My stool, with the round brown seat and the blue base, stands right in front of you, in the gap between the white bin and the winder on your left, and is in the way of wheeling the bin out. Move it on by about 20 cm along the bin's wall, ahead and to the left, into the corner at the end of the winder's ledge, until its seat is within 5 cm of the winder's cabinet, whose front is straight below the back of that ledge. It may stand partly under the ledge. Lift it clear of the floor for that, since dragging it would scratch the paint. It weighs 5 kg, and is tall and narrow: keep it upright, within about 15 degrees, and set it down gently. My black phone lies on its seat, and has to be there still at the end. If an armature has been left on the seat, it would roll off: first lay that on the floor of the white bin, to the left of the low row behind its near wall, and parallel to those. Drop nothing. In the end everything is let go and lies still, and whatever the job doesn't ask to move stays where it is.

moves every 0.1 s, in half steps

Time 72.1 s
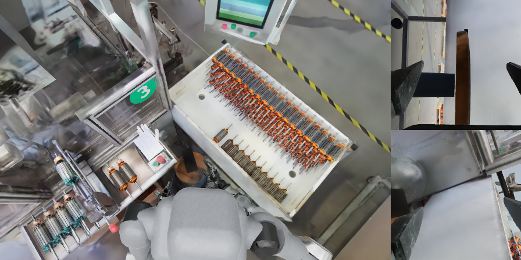C570 R513804307438523575510408537088e624748198 L464860296533501594499400501089e441775194

R519510476498512502500e492490467
R511506487500506500500e494494481
R506502495e497498490
hold
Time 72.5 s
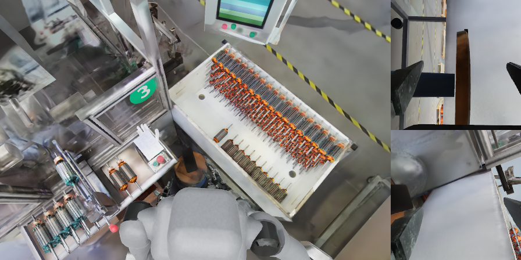C570 R515805304441523577512408537088e623746194 L464860296533501594499400501089e441775194

hold
hold
hold
R502506502500502500500e496504496
R513520509502506500500e490510497
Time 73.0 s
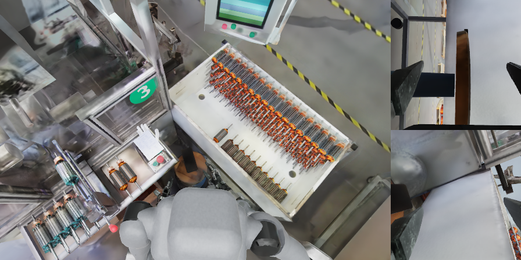C570 R515805305441523578512408536088e622747193 L464860296533501594499400501089e441775194

R526544515506510497500e483520496
R536566520507514495500e475530497
R545584521507516493500e468538498
R548596519509516493500e460542499
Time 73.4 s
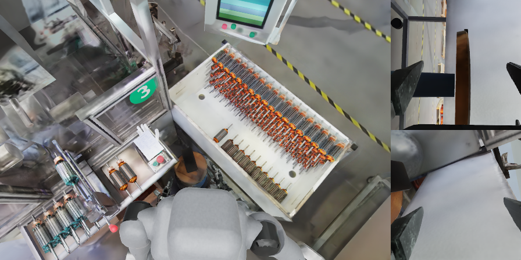C570 R523817309450519585513405529088e617753192 L464860296533501594499400501089e441775194

R548604513511518491500e452548499
R543608503511518491500e446552502
R533608492511514491500e442552505
R526606485513512488500e439552509
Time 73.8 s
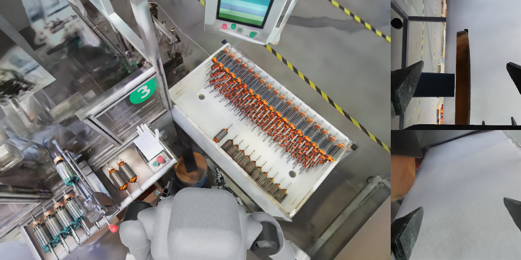C570 R531836309461512591510402517088e606763193 L464860296533501594499400501089e441775194

R515600476513510488500e437550513
R503592470511506491500e435548515
R492580465511502491500e438544517
R484568462511502493500e440538519
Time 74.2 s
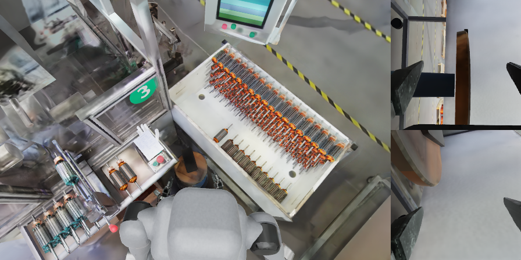C570 R532849304465506593505400508088e595771195 L464860296533501594499400501089e441775194

R478558462509500493500e444534518
R474548463507496493500e452528518
R479536470506496495500e461522514
R483526478504498498500e469516514
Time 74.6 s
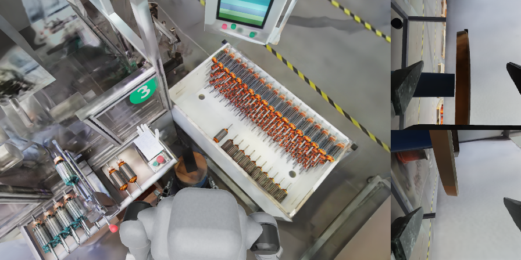C570 R527858296463500593502400501088e585776198 L464860296533501594499400501089e441775194

R488514487e481510508
R493508495e493504505
hold
hold
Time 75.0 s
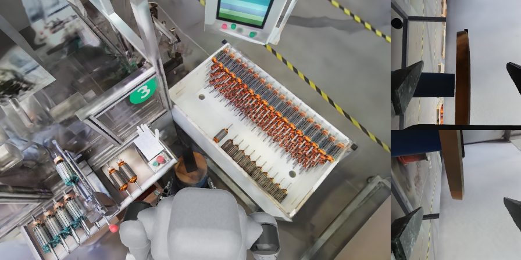C570 R525860295463500593501400501088e583777199 L464860296533501594499400501089e441775195

hold
hold
R496502517502500500487 L508500519500500500487
R491504529502500500487 L519498540500500500487
R486502540500500500477 L527492557502500500477
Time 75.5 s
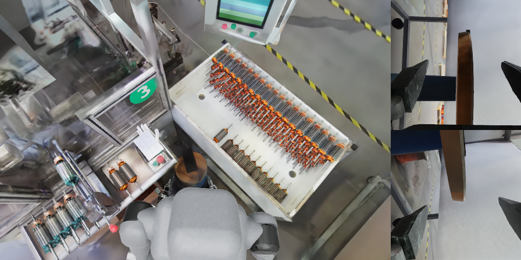C570 R525860297464499593501400500079e582778201 L465861299533502594499400502079e442776195

R486504538500500500484 L527490557502500500483
R483500544500500500474 L522494556502500500473
R478500551500498500480 L520496554502502500481
R476498553500498500471 L520498556500502500472
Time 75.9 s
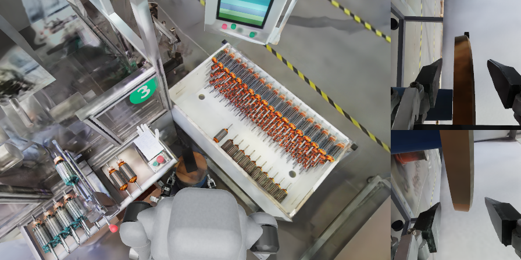C570 R521861307463500593501400500047e580781206 L470860311533501594499400501047e444778200

R476498555500500500480 L520500554500500500480
R485500532500500500479 L514498533502500500478
R495500511500500500487e502502514 L506500513500500500487
R500504498500500500492 L500504498498500500492
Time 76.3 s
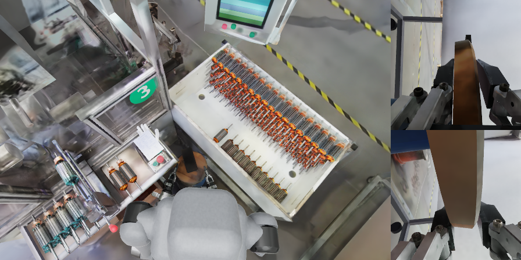C570 R519860313464500593501400500024e579782209 L472860317533501594499400501024e445780203

hold
hold
hold
hold
R500500500500500500494 L500498500502500500493
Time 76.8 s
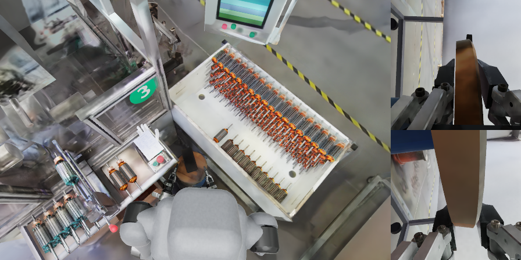C570 R519861312464499593501400500022e579782210 L472860316533501594499400502023e445780203

R500500500500500500494 L500498500502500500493
R500500500500500500495 L500498500500500500494
L500494502
L500494502
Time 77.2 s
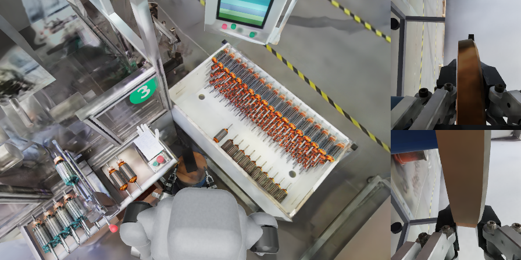C570 R519861312464500593501400500019e579782210 L472860316533502594499400503020e445780203

L500494502
R500494502502500500482 L498492504504500500481
R498490504502500500482 L499488506
R499484508504500502483 L497482510506500499490
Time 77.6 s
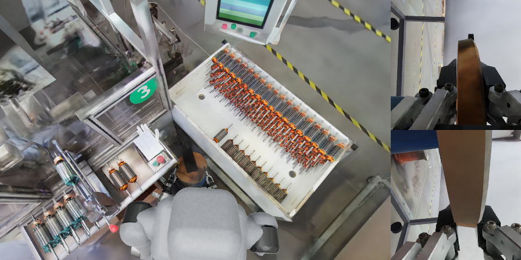C570 R519861312464500593500400500018e579782210 L472860316533502594499400502020e445780203

R497476512506500503483 L496474515508500497490
R498470516508500503483 L496468519510500497490
R496464519511500505490 L495462523512500497490
R496458521511500505490 L495456525512498497490
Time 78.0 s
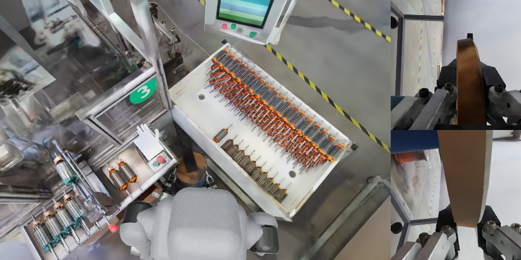C570 R519861312463500593501400500018e579782210 L472860316534501594498400502020e445780203

R495452523511500505490e515498512 L493452527512498497490
R495446523513500505490e521496512 L493450525512498499490
R493442523513498505490 L493448525512498499490
R493442523513500505490 L491448525510498499490
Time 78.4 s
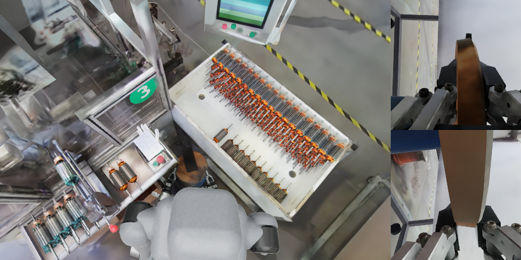C570 R519858313463499593501400500018e582781210 L472857317534500594498400501020e444779201

R494442521511500505490 L493448523510498497490
R494444519510500503490 L492450521510498497490
R496446517510500503490 L494452519510498497490
R496448519511502505490 L494454519510498499490
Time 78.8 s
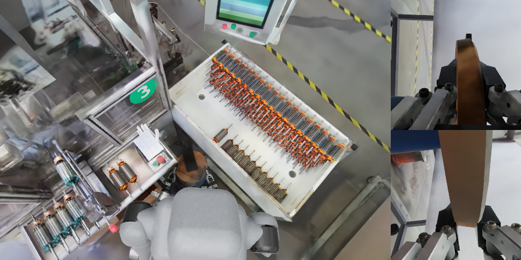C570 R519855313463500593501400500018e585780209 L472854317534500594498400500020e444778199

R496448519511502505490 L494454519510498499490
R496454519511500505490 L494458521510498499490
R496456519510500503490 L494462521510498497490
R496458521510500503490 L494464521510498497490
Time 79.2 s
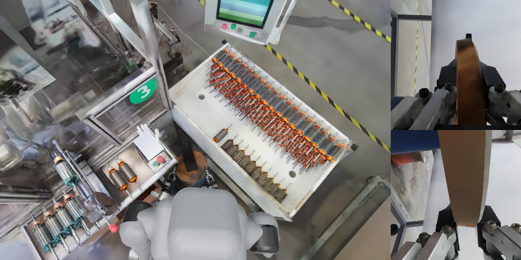C570 R518854313463500593501400500018e586779208 L472853317534500594498400500020e444777198

R496460521511502505490 L494464521510498497490
R496460521511502505490 L494464521510498499490
R496460521513502505490 L494464521510498499490
R496462519511502505490 L494466521510498499490
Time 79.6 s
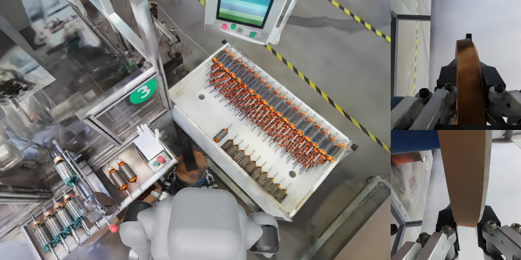C570 R518854313463499593501400500018e586779208 L472852317534499594498400500020e444777198

R496464517510500503490 L494466521508498499490
R498468516508500503490 L494470519508498497490
R498470514508500503490 L494470517508498497490
R496470515508500503490 L494472517508498499490
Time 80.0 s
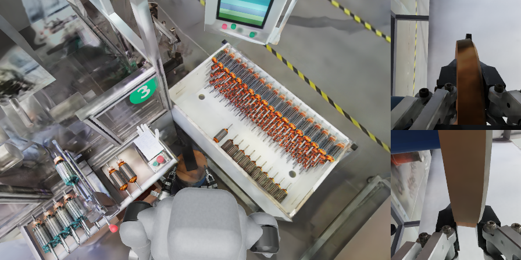C570 R519853314463499593501400499018e586780208 L472852317534499594498400500020e444777198

R496470515508500503490 L494474517508498499490
R496472515508500503490 L494474517508498499490
R494472517508500503490 L492474519508498499490
R490472519508500503490 L488474521508498499490
R488472521508500503490 L486476522508496497490
R485474524506498503490 L483478524506496497490
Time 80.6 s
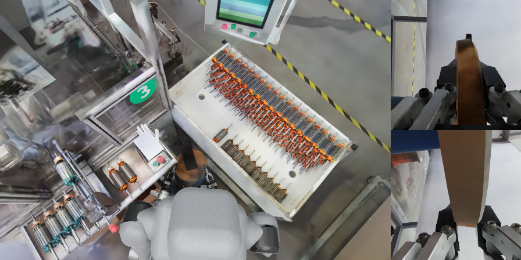C570 R518852315463497593502400498018e585780209 L471851319533498594497400498020e443777198

R483478526506498501490 L481480524506496499490
R479480529506498501490 L479482527504496500490
R479482529506498501490 L477484529504496500490
R479482531504498502490 L477484529504496500490
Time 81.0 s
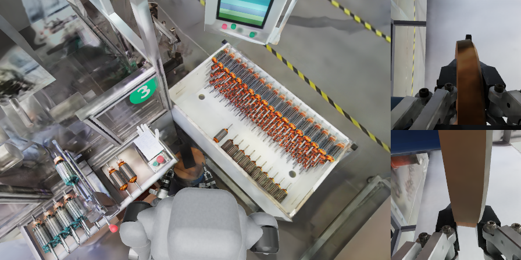C570 R515852318461497592502400498018e584781212 L468850322532498595497400498020e443778199

R479480531504496502490 L477484529504496500490
R479482531504496502490 L477484529506496499490
R477482531506498503490 L477482529506496499490
R477480531506498503490 L475482529506496499490
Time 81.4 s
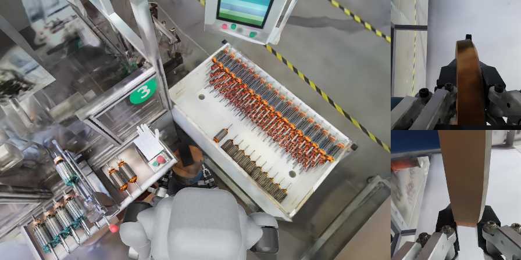C570 R512853322460498591502400498018e583782215 L465851324530498595498400499020e443779201

R477480529506498501490e497506530 L475480527506496497490
R479480531506498501490e499504530 L477482529504496498490
R477482531504496502490 L477482529504496500490
R479482531 L477482529504496500490
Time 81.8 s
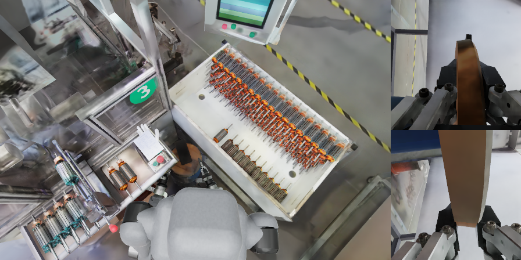C570 R508853326458498591502400498018e582783219 L462851327529498596497400499020e442779203

R479480531506498501490 L477480529506496499490
R477480531506498501490 L475480531506496499490e486504516
R478480533506496501490 L475480531506496499490e484504516
R477482531 L477482529506496499490
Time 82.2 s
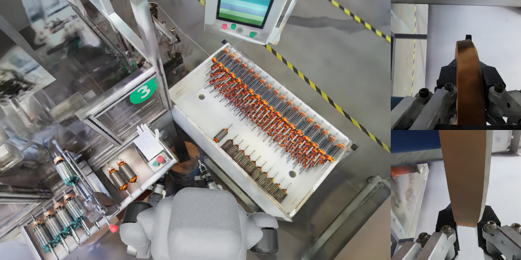C570 R505852330456497590502400498018e580783222 L458851330527498596497400498020e440780205

R479484531 L477484529504496500490
R479484529504498502490 L477484529
R477482531e498502532 L475482529504496500490
R477482531504496502490e498502534 L477480529506496499490
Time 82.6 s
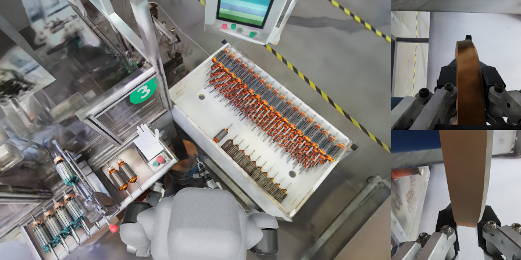C570 R502853333455498589502400499018e578784226 L455851333525499597497400499020e439780206

R475480531506496501490 L475480529506496499490
R477480531504496502490 L475478531506496499490
R475480531 L473478531506496499490
R477482531 L475480531506496499490
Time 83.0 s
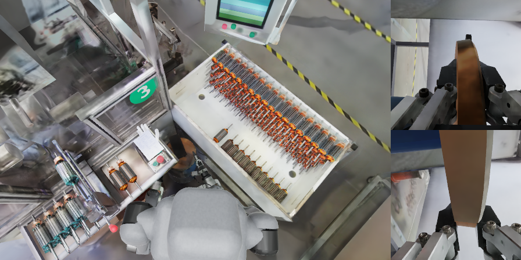C570 R499853337454498589501400499018e577784230 L452851336524498597497400499020e439781208

R477482531504498502490 L473480531506496499490
R475482531504496502490 L473480531506494499490
R475482531504496502490 L473478531506494499490
R475482531504498502490 L473478531506496499490
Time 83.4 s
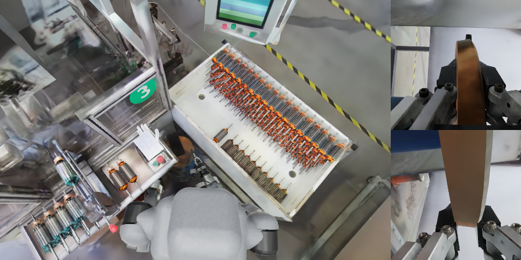C570 R496853341452498588501400499018e575785233 L449852339522498598497400499020e439782210

R475482531504498502490e488500538 L473478531506496499490
R475482531e490498539 L473478531506496499490
R475482529506496501490 L473476531506496499490
R477480531506496501490 L474474533506496501490
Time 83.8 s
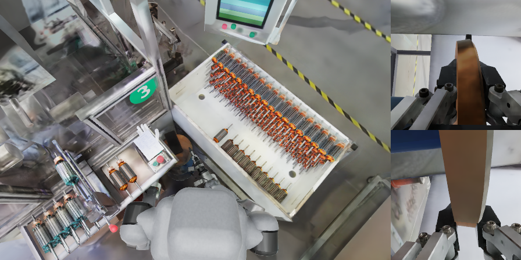C570 R492854344451499587501400499018e573785238 L446852341520499598497400500020e438782212

R477480531506496501490 L476474533508496499490
R500500500500500500490 L500500500500500500490
R500500500 L500500500
R507498493 L507496495
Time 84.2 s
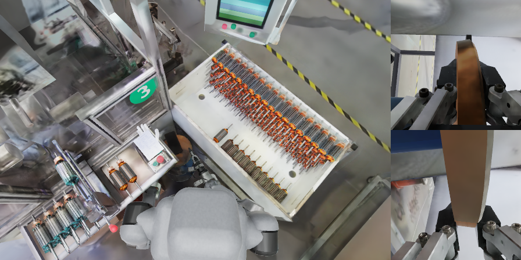C570 R492857343450501587500400501018e572785238 L446855341520501598498400502020e438782213

R509490493 L509488495
R513480492 L515478494
R513478492 L516476496
R511476491 L514474496506498499490
